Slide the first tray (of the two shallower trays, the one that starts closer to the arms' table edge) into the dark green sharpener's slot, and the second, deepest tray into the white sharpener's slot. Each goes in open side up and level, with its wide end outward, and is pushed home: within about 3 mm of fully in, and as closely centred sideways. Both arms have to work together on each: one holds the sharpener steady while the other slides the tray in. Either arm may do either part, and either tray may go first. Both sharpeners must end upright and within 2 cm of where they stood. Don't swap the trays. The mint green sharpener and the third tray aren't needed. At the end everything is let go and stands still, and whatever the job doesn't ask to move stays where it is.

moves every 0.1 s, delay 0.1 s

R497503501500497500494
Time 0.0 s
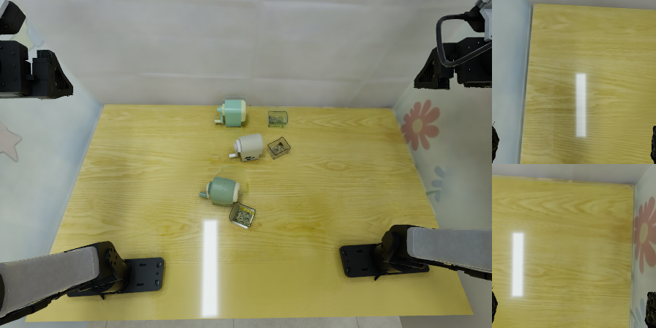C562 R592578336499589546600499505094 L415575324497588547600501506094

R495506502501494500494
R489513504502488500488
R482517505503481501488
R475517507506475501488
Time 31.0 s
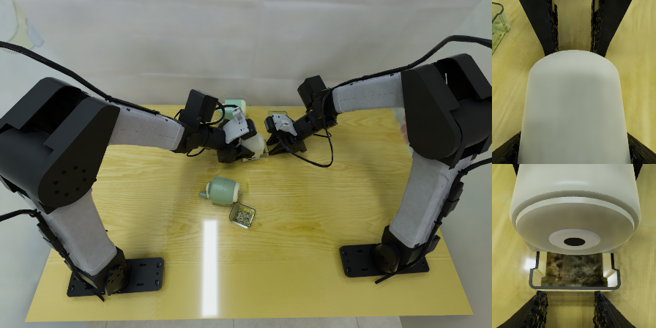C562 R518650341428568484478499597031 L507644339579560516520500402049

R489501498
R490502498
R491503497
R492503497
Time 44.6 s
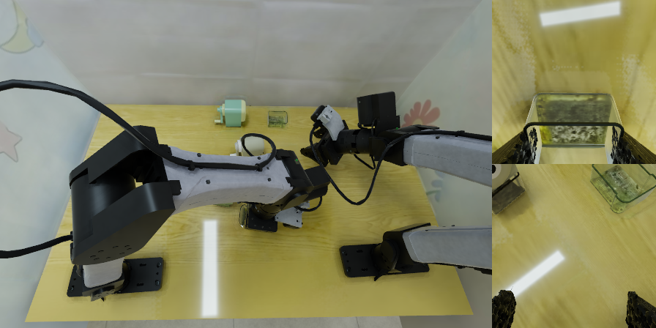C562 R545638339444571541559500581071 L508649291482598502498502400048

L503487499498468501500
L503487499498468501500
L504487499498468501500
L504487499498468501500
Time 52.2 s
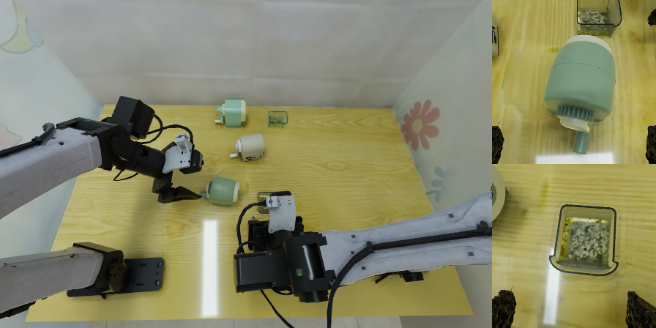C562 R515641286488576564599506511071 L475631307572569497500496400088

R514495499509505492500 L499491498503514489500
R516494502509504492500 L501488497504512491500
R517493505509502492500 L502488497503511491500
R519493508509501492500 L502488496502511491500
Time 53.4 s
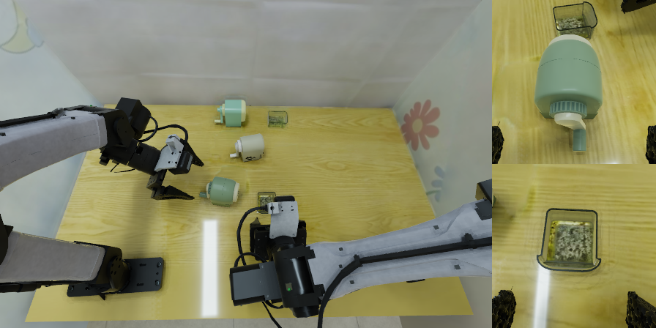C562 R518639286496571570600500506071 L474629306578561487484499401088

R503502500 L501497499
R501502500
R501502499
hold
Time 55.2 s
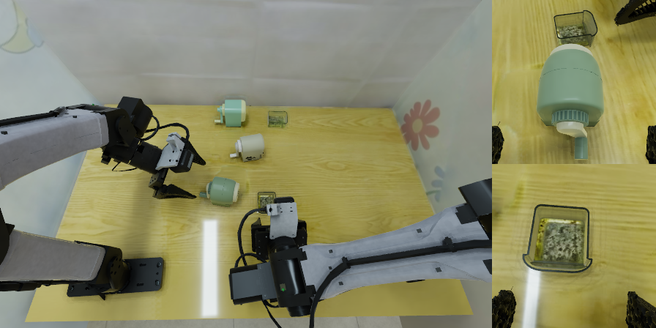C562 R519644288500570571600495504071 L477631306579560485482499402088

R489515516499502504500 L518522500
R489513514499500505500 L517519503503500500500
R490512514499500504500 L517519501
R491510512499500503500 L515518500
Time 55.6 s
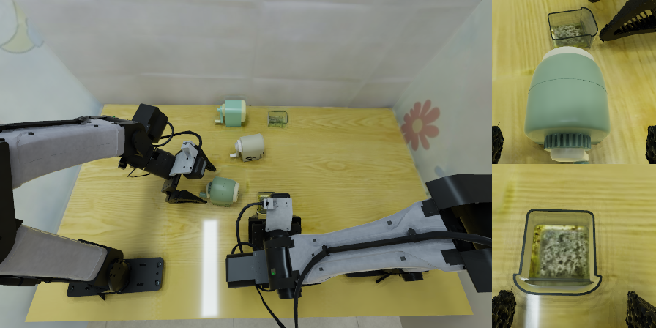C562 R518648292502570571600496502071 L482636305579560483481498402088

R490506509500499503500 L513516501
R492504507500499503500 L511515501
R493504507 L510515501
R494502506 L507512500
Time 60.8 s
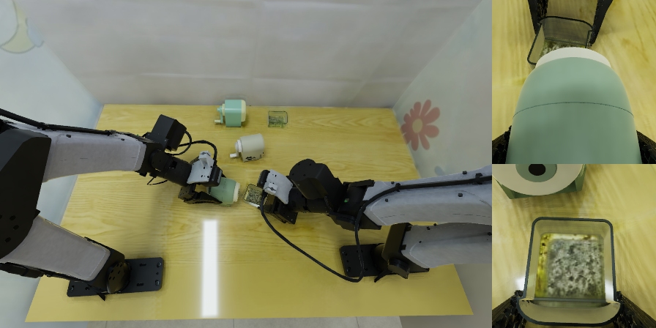C562 R513651303434571525533497594054 L488643305579559485482499402063

R496503493498496500500
R496503492498496500500
R497503492498496500500
R497503493498496500500
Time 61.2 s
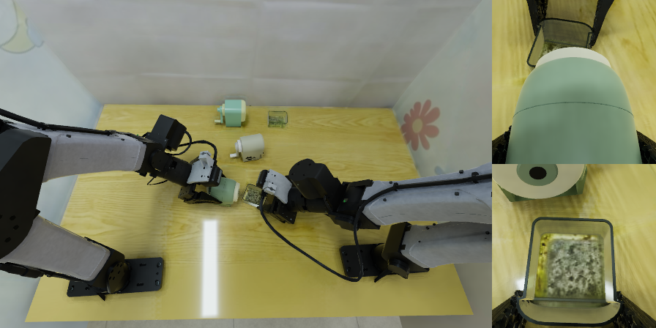C562 R513651303434571525533497594054 L488643305579559485482499402063

R498503494498497500500
R498503494498497500500
R500503494498498500500
R501502495
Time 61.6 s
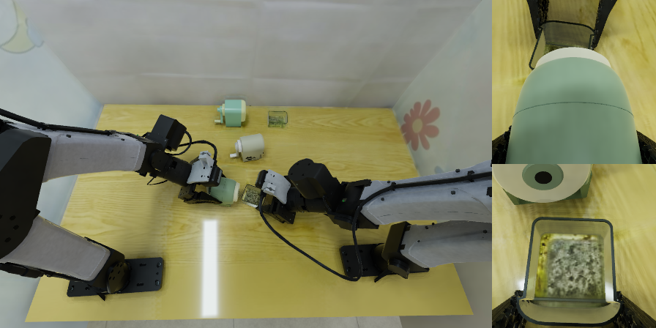C562 R512651302433570523531498595054 L488643305579559485482499402063

R501502495
R501502496
R502502497
R502502497
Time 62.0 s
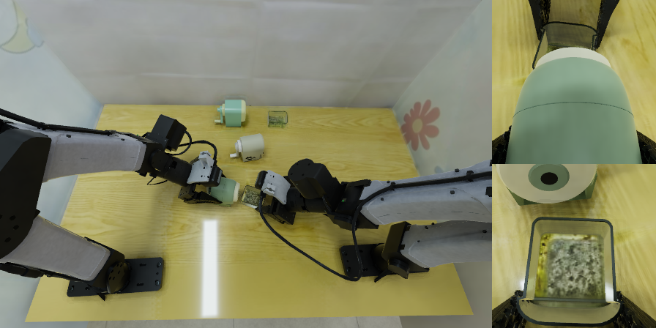C562 R512651301433570522530499595054 L489643305579559485482500402063

R502502498
R501501498
R501501499
R501501499
R502501499
R502501499
R502501499
R502501499
R502501499
R502501499
R500501498
R498501497499499499500
R494501497
R490501499
R486501501
R484501504
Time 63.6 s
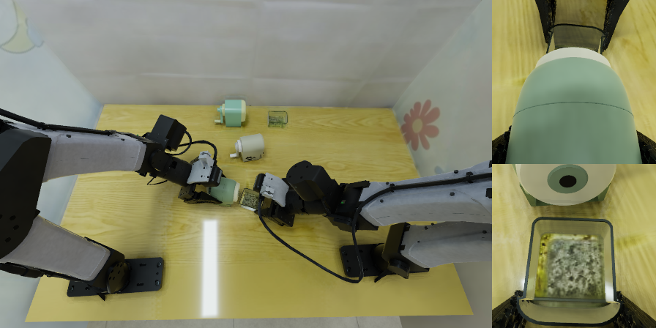C562 R510651300432571520527499596054 L489643305579559485482500402063

R487501506
R489501507
R490501507
R492499507
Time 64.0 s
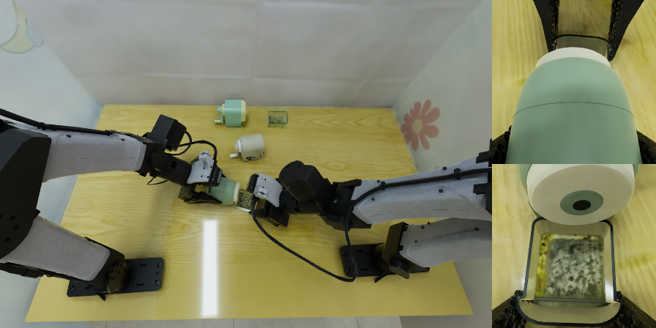C562 R507651299432571519526499597054 L489643305579559485482500402063

R494496507500503500500
R496494507500503500500
R496493507500503500500
R496493507500503500500
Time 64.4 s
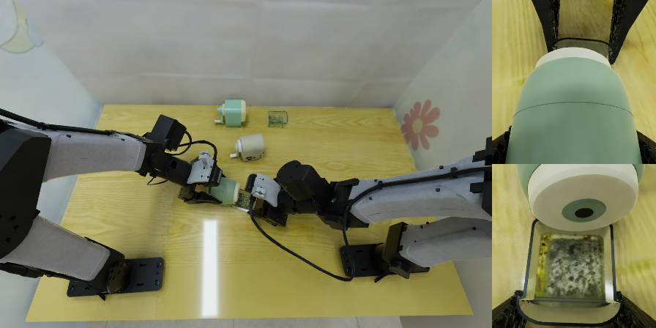C562 R506651299432571519526499597054 L489643305579559485482500402063

R496493507500503500500
R496493507500503500500
R496493507501503501500
R496493507501503501500
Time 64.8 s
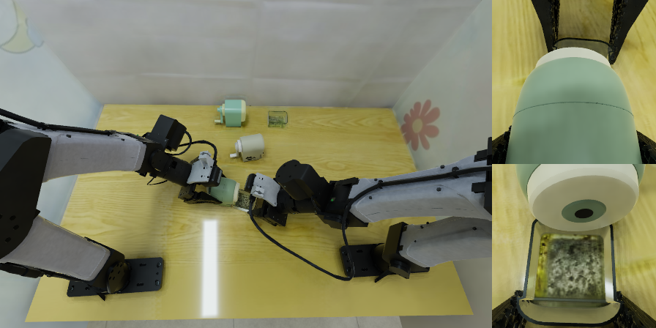C562 R506651299433572518526499597054 L489643305579559485482500402063

R496493507501503501500
R496493506501503502500
R496494506501502502500
R496494506502502502500
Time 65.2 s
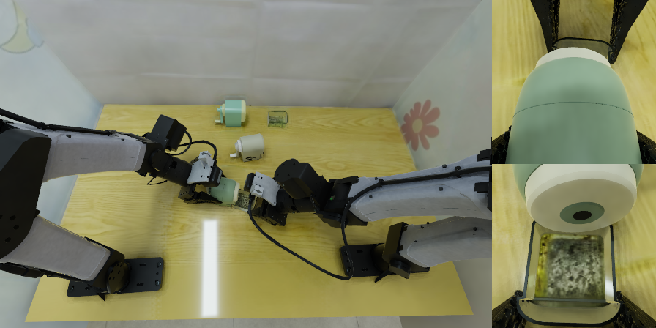C562 R506650299434573518527501596054 L489643305579559485482500402063

R496494506502501502500
R497495505502501502500
R497495505502501502500
R497495504502501502500
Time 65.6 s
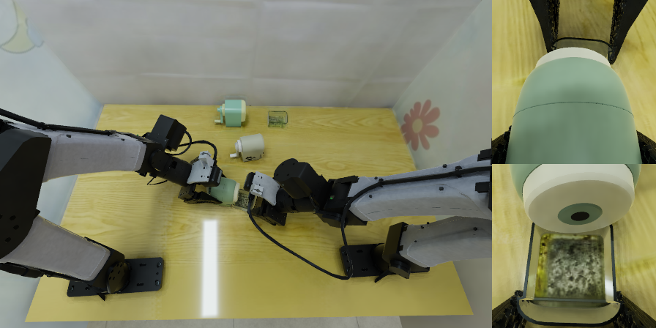C562 R506650300434573518527501596054 L489643305579559485482500402063

R497495504502500502500
R497496503
R496496502
R496496501
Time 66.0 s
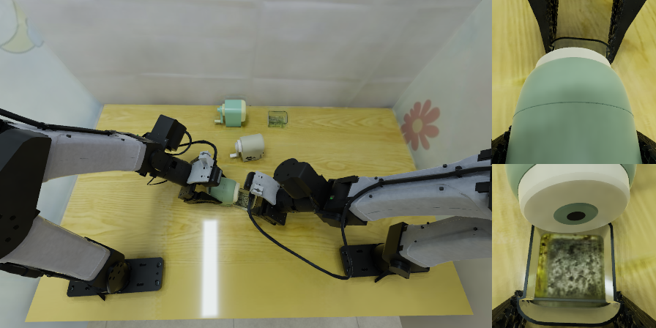C562 R506650300434573519528500596054 L489643305579559485482500402063

R496495501
R496496501
R496496501
R496496501
R496496501
R497495502
R497495502
R498494503
R499493505
R499493505
R499494504
R497495502
R495495502
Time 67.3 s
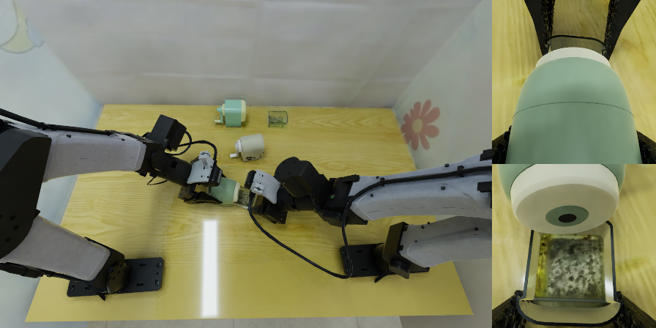C562 R507650301434573520528499596054 L489643305579559485482500402063

R494495502
R493494502
R492494502
R491494502
R490494501
R490494501
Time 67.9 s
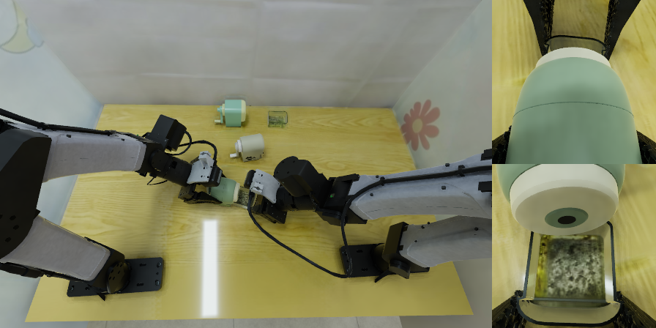C562 R507650301435573520528499596054 L489643305579559485482500402063

R490495500
R490495499
R490495498
R490495499
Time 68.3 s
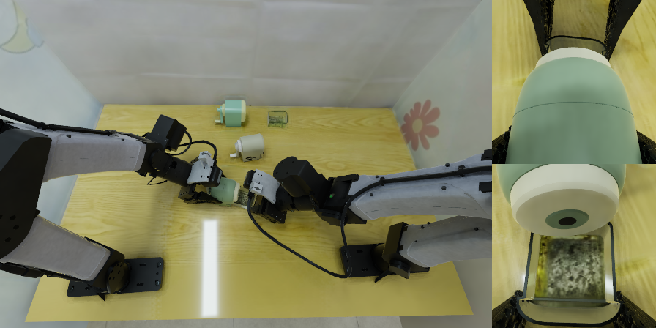C562 R506650301435573520528499596054 L489643305579559485482500402063

R489495499
R488495500500500503500
R487496501500500503500
R485496502500500503500
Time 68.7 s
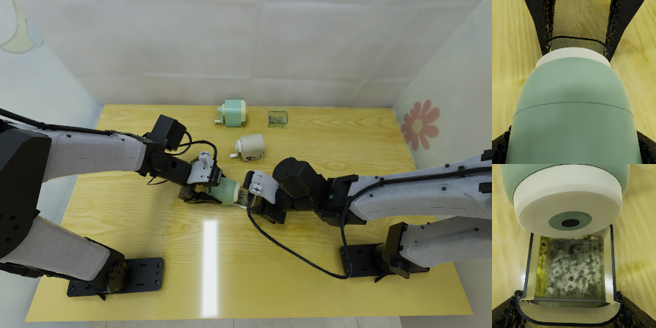C562 R506650301435574521528498596054 L489643305579559485482500402063

R486497502500500503500
R487497501500500503500
R488497501500500503500
R489497500500500503500
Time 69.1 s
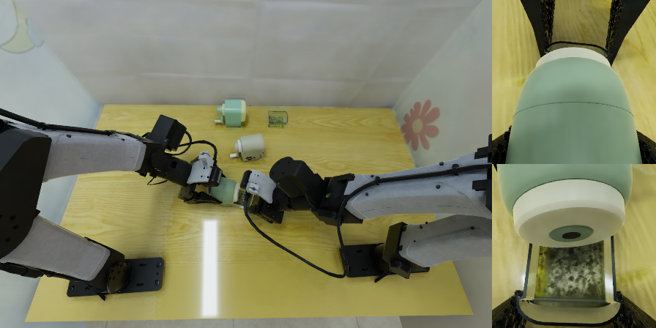C562 R504650301435574520528498596054 L489643305579559485482500402063

R490497500500500503500
R491497500500500503500
R491497500500500503500
R492497500500500503500
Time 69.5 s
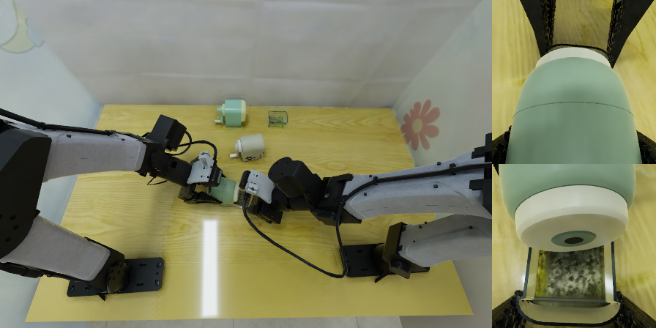C562 R504650301435573520528498596054 L489643305579559485482500402063

R493497501
R495497501
R496497501
R497496501
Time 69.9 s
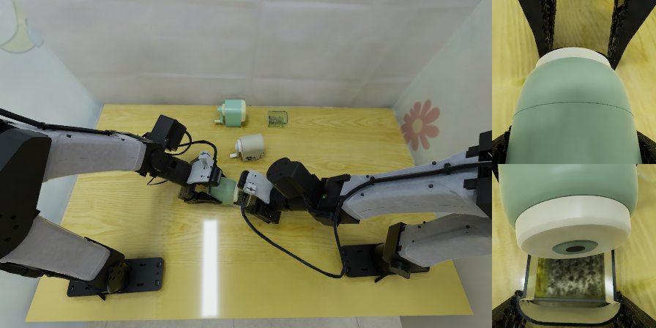C562 R503650301435573521528498596054 L489643305579559485482500402063

R497496500
R497497500
R497497501
R497497501
R497497500
R497497501
R498497501
R498497500
R498497500
R498497500
R497498501500498502500
R497499501500497502500
R496501501500495502500
R495503500500492502500
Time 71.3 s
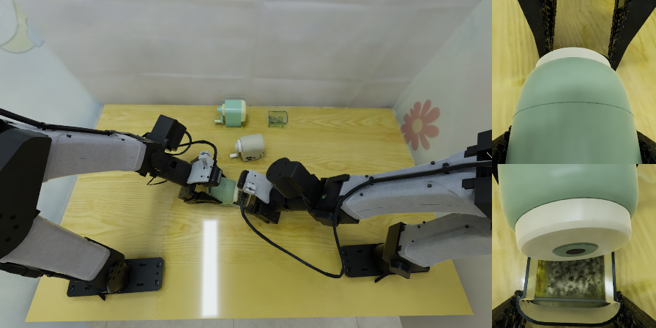C562 R502650301434572520528498596054 L489643305579559485482500402063

R494504501500490502500
R494505501500490502500
R495505501500490501500
R494505501500491501500
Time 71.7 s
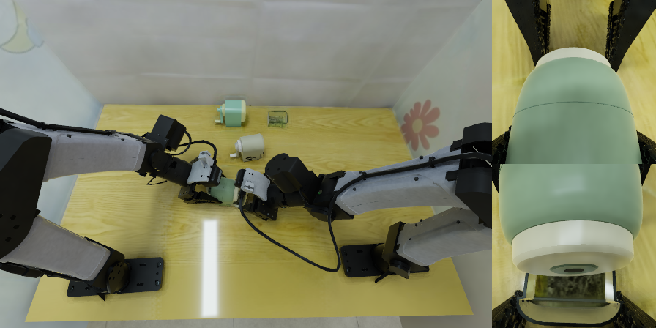C562 R499650303430570515520499598054 L488643305579559485482499402063

R497504500500493500500
R500504499500495500500
R503504498500496499514
R503504498500497499514
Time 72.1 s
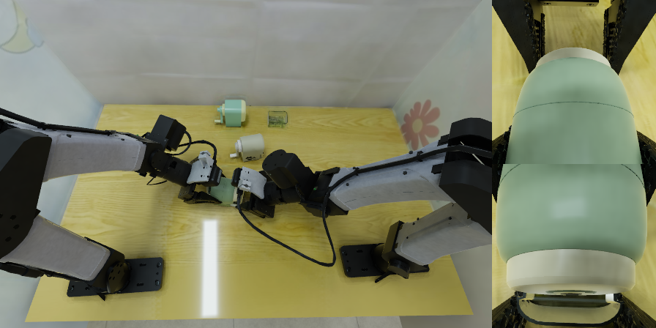C562 R496648303427567513517499599063 L488643305579559485482499402063

R506507497499498497509
R516518494498499493500
R519522494497500491500
R519522494497500491500
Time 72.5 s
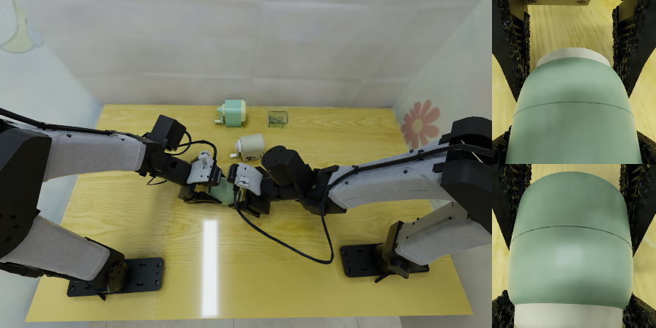C562 R495646304424564513515498599067 L488643305579559485482499402063

R517520493496500491500
R514518493496500492500
R510513495497500494500
R506508497498501497500
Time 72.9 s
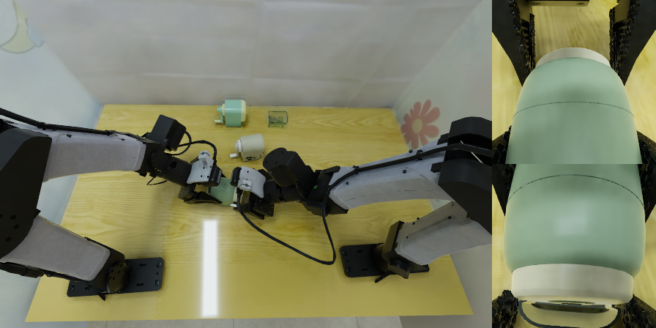C562 R498650303428569511514499599067 L488643305579559485482499402063

R505503499
R505500500
R509500499
R512499498500502500500
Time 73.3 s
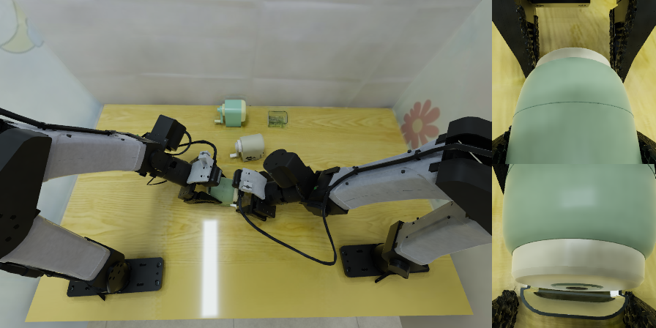C562 R499651302428569511514500599067 L488643305579559485482499402063

R514499497
R514499497
R510499499
R510499499500502500500
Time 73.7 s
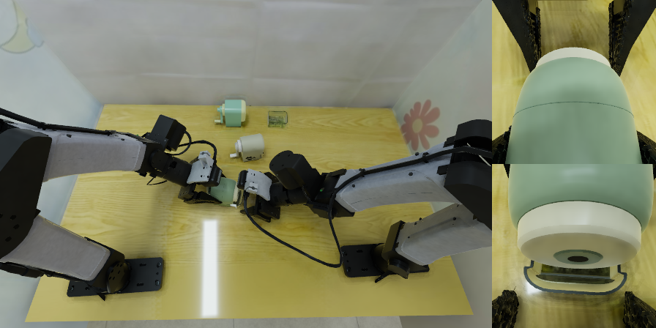C562 R502651302428569511515500599067 L488643305579559485482499402063

R511498498
R510498498
R507498499
R504498499
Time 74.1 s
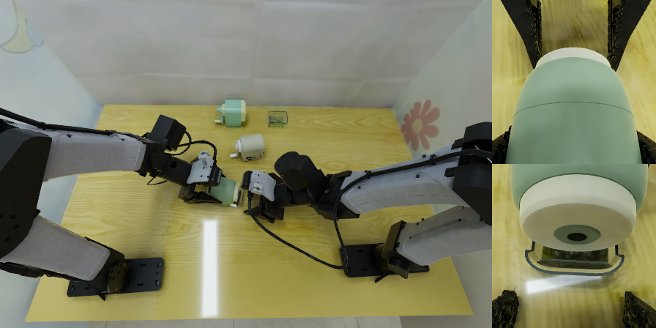C562 R504651301428569512516500599067 L488643305579559485482499402063

R504498499
R504498499
R504498499
R503498500
R501498501
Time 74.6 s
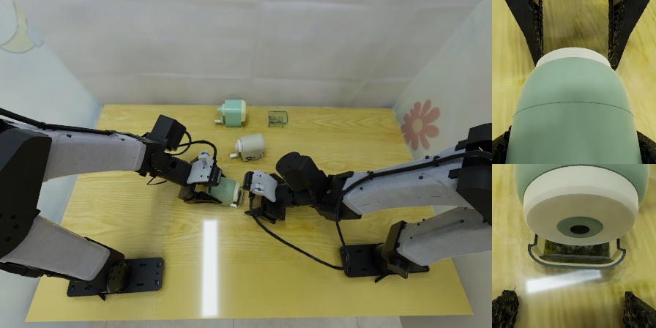C562 R505651301429569512516500599067 L488643305579559485482499402063

R500498501
R499498502
R499498502
R499498502
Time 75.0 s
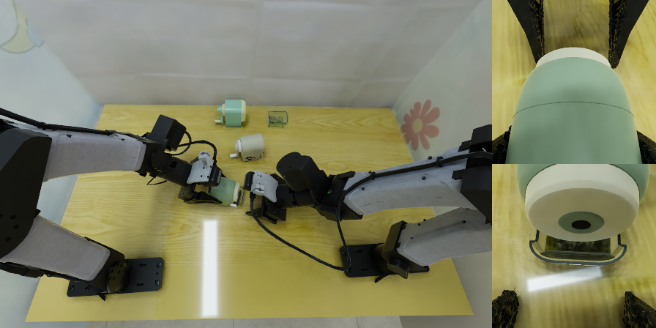C562 R505651301429569511516500599067 L488643305579559485482499402063

R499498502
R499498502
R498498501
R498498501
R498498501501501501494
R498498501501501501494
R498498501500501501488
R498498500500500501488
R498498500500500501488
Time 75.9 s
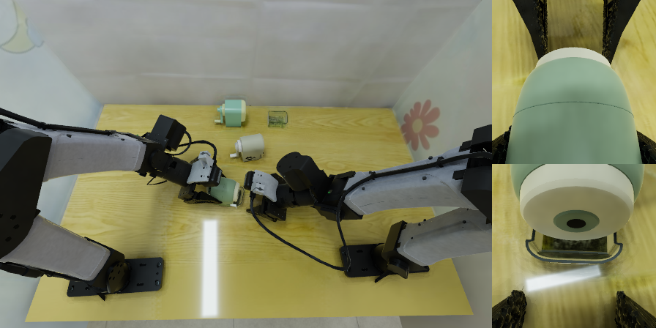C562 R505651301429570513517500598050 L488643305579559485482499402063

R498498500501500501488
R498498500501500501488
R498498500501500501489
R498498500500500501494
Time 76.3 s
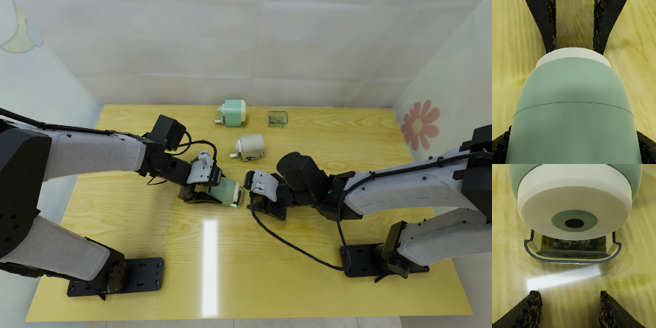C562 R505651301429570513518500598034 L488643305579559485482499402063

R498499500
R498499500
R498499500
R499499501
R499499501
hold
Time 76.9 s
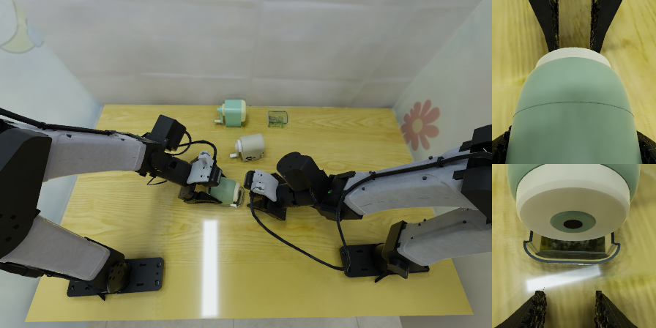C562 R505651302429569513518500598033 L488643305579559485482499402063

R497499501
R494500501
R489500502
R484499503
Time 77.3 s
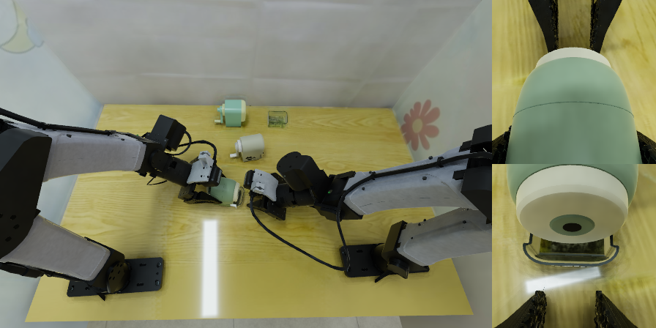C562 R504650301429569513518500598033 L488643305579559485482499402063

R480499504
R480500505
R484501504
R486503503
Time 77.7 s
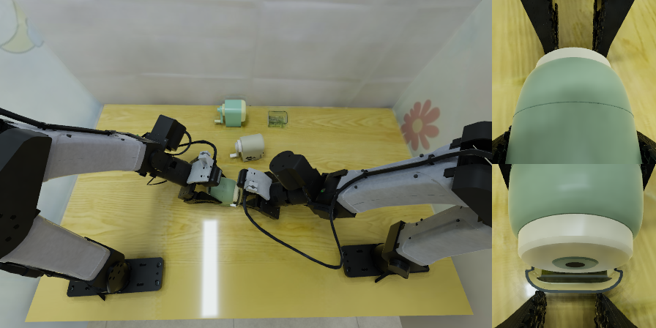C562 R500650302428568513518500598033 L488643305579559485482499402063

R487503503
R486503503
R487503503
R487503503
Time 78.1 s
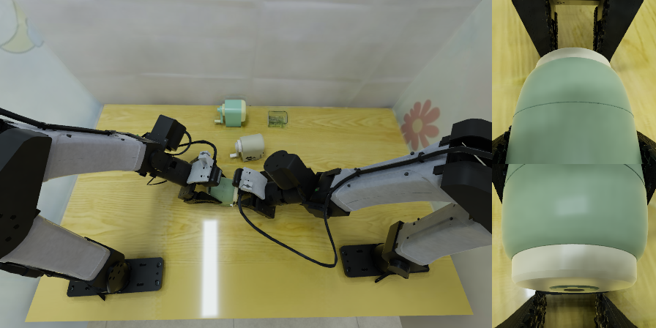C562 R497650303428569513518500598033 L488643305579559485482499402063

R490503502
R492503502
R493502502
R493501502
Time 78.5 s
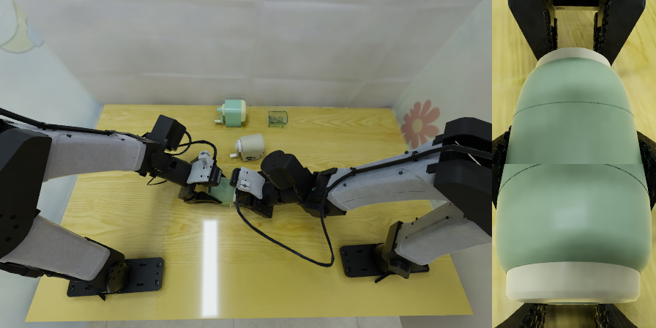C562 R497651303429569513518500598033 L488643305579559485482499402063

R493501502
R493501502
R493500501
R493500501
R493500501
R493500501
R493500501
R493500501
R493500501
R493500501
R493499501
R493500501
R496499501
R498499500 L500501499
R504497499
R509496498
R517486497501499498500
R524477495500499497500
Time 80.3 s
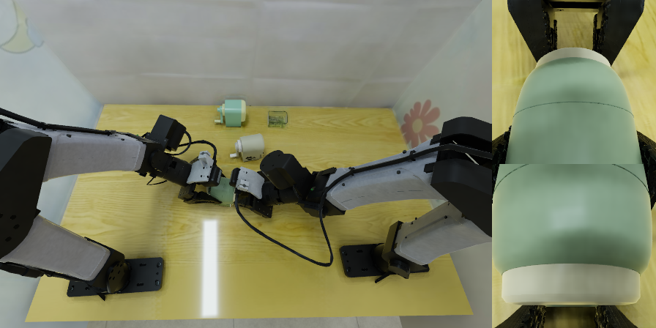C562 R498648303429569514519500598033 L488643305579559485482499402063

R528468493499499493500
R529466492498498490500
R527473492497498488500
R525481493496498487500 L500501499499500501526
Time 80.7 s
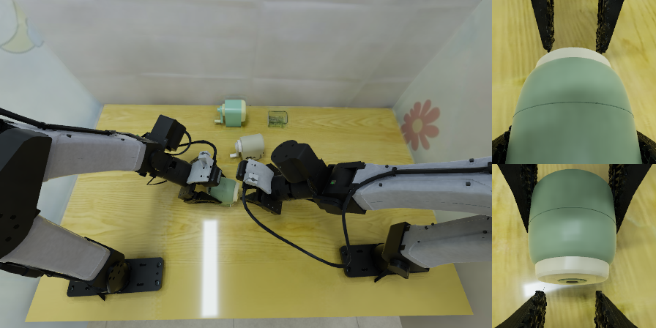C562 R501634302429569515518498598033 L488644305579560486482500402067

R527490493495499486500 L500501499499500501526
R524499493495499488500 L501495499499500499517
R520502495497499491500 L504486501499501496500
R515504496498499493500 L498478503499501495500
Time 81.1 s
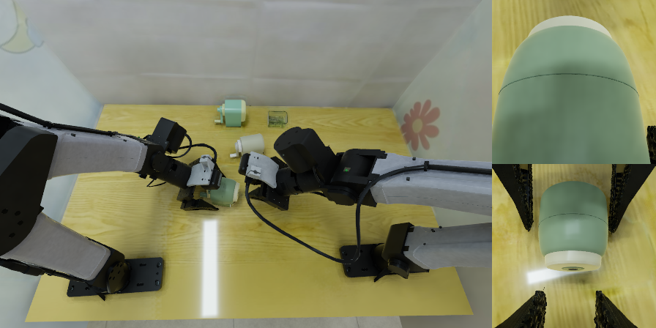C562 R505632301435575512518499598033 L487647305576564486483499402088

R512502498499500495500 L492471505500501495500
R510500499500500497500 L486462507499501494500
R508498500 L481453510500500494500
R507498500 L481447508501500494500
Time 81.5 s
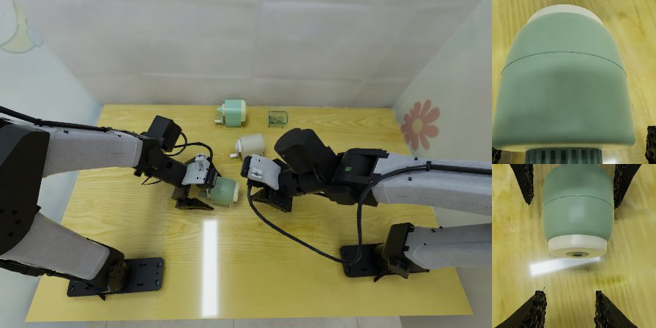C562 R506633301437577511517500599033 L482644306575565486482499402088

R505500500 L483444503500501495500
R502500500 L486444499498501496500
L489447497498501497500
L492454495497500497500
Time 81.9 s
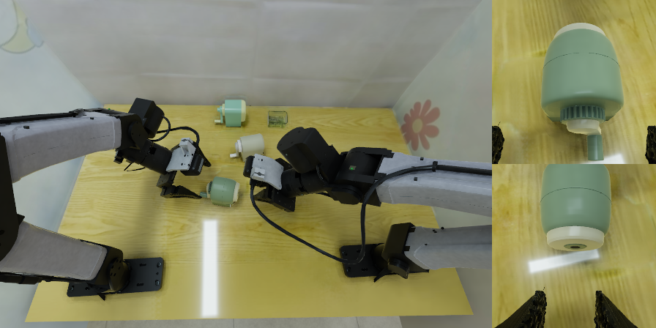C562 R508633301438578511517499599033 L476632309574566486480501402088

L493459495497499497500
L494462496497499497500
L494463498498498497500
L496465499499498497500
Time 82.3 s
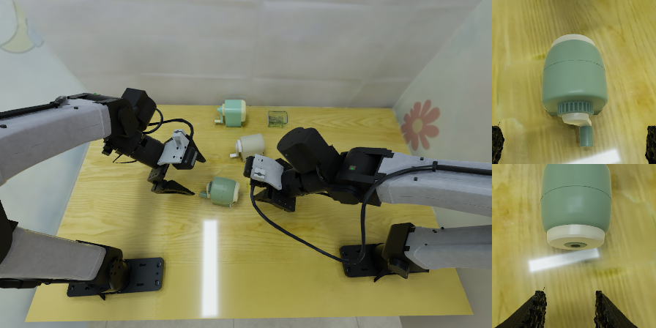C562 R508633301438578511517499599033 L474628308572567484479499402088

L497466499500498496500
L498469499500498496500
L498469500500498496500
L498468501500498496500
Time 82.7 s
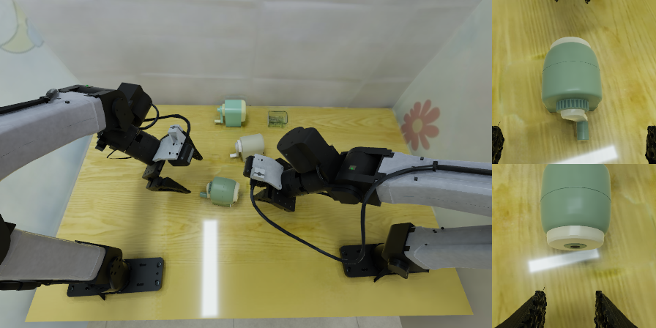C562 R508633301438577511517499599033 L473625308571568483479498402088

L498467501501497496500
L499470500500497496500
L500474499500497495500
L501475500500497495500
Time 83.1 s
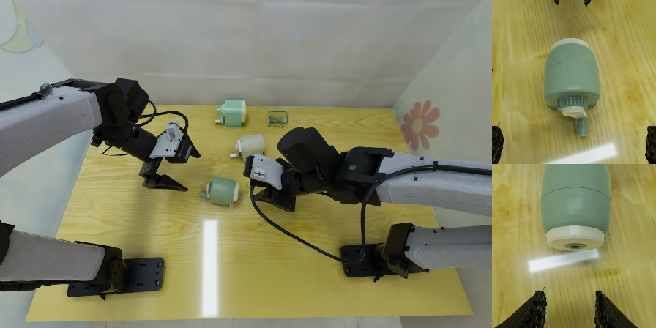C562 R508633301438577511517499599033 L472623308571569483479498402088

L501476500500497495500
L502476500500497495500
L502476501501497495500
L502479501501498495500
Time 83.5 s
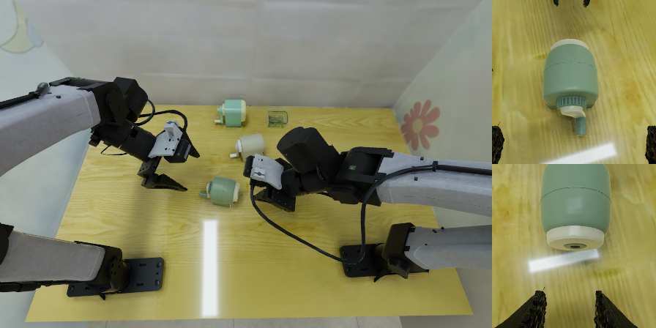C562 R508633301438577511517499599033 L471620309571569485480500402088

L503485499499498495500
L503492498497499496500
L503497498498499498500
L502498500
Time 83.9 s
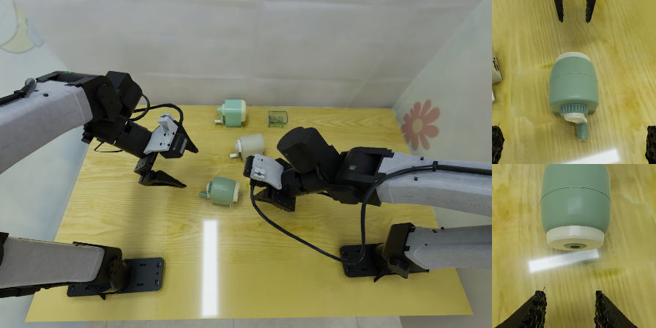C562 R508633301438577511517499599033 L472617308574566485481500402088

hold
hold
hold
hold
